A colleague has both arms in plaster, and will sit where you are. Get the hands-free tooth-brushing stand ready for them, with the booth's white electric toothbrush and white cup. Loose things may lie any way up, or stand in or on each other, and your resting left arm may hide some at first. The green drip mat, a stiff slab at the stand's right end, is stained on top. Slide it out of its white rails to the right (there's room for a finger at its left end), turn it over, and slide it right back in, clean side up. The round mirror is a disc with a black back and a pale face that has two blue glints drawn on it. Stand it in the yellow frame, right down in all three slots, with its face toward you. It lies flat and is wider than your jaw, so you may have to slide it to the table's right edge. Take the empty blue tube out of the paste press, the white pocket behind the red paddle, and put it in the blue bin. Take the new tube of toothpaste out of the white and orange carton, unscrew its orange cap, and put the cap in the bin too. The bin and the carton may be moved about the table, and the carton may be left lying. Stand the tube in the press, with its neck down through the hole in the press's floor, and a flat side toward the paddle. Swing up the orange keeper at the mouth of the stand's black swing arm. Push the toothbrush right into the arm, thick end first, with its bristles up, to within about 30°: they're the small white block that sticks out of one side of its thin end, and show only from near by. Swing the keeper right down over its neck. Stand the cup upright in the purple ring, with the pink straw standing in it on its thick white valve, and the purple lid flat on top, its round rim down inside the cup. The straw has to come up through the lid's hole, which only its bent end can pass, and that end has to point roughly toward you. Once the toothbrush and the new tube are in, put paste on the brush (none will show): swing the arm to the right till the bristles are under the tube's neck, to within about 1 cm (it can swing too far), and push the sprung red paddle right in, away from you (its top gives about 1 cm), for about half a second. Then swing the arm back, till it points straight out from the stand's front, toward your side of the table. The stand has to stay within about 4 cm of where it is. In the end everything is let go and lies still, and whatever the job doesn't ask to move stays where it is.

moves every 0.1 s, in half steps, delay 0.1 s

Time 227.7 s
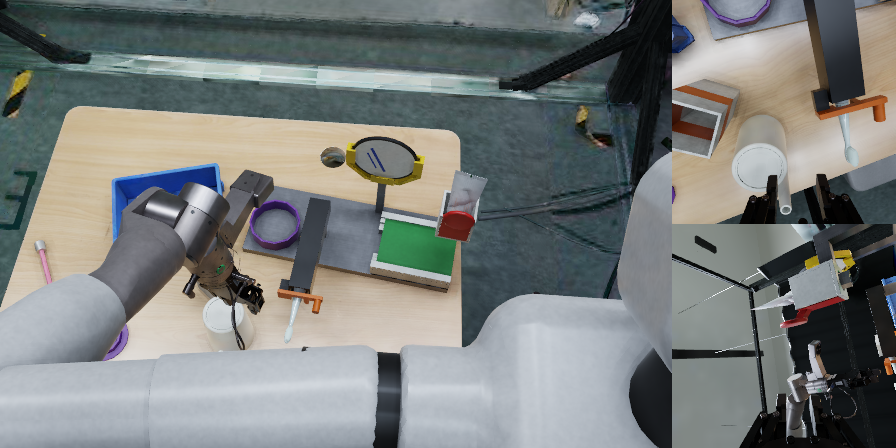C561 R568735351425463555448584486022e647701268 L464744352514599504592488462036e428639285

L487512473498480508500e500488492
L488510476496484505500e501486498
L484508476498480508500
L484510476498478508500
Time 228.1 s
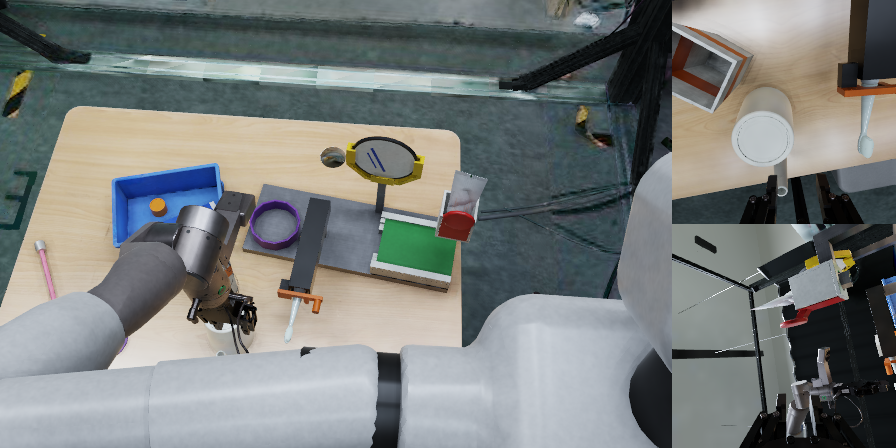C561 R568735351425463555448584486022e647701268 L460747344507600502598493482036e428638281

L492506485499488504500
L494506486497492503500
L492506485499488504500
L492508485499488504500
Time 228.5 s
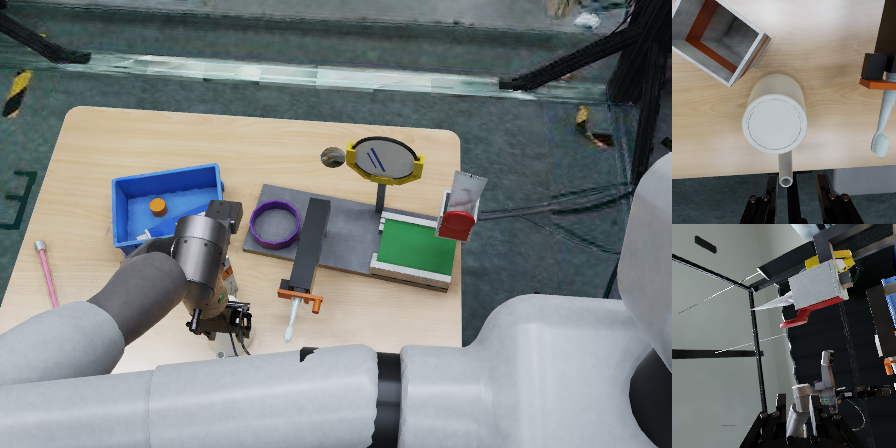C561 R568735351425463555448584486022e647701268 L458748341504600502600497492036e428638280

L492506483497490503500
L494506486497490503500
L494506486499490504500
L494506486499492502500
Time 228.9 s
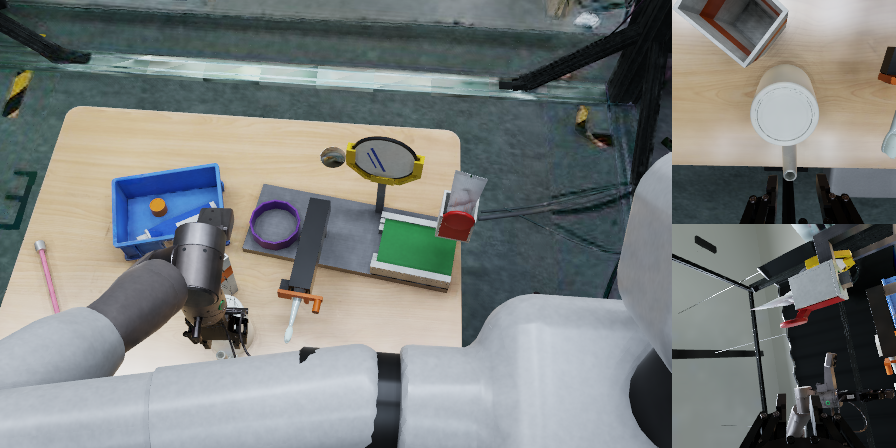C561 R568735351425463555448584486022e647701268 L457749339501600501600499499036e429638279

L498504491
L499502496e500492508
Le500492508
L499498504
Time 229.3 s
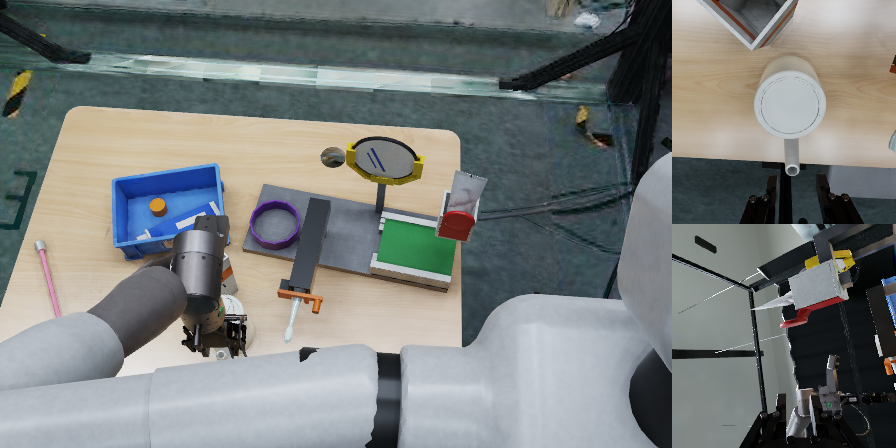C561 R568735351425463555448584486022e647701268 L456751336501600500600499503036e429637278

L500498506
L500496508
L500496508
L500496508
L500498508
L500498508
L501498504
